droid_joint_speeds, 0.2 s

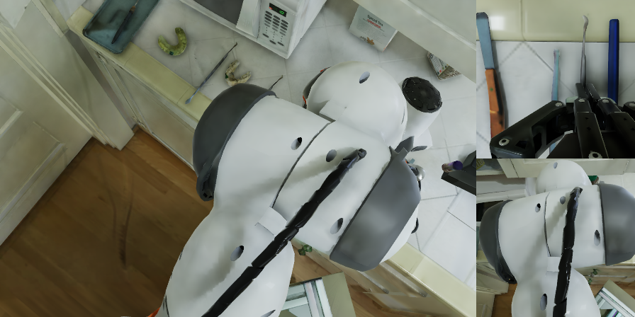R joints -39 38 -12 -126 18 152 -16, 285 -390 14, -12 15 -98, 77 64 0, 6. Camera 109 -94 1107, 23 -5 -97, -23 -97 0

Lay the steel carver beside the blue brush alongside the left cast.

[0.01, -0.04, -0.01, -0.04, -0.01, 0.00, -0.01, 1.00]
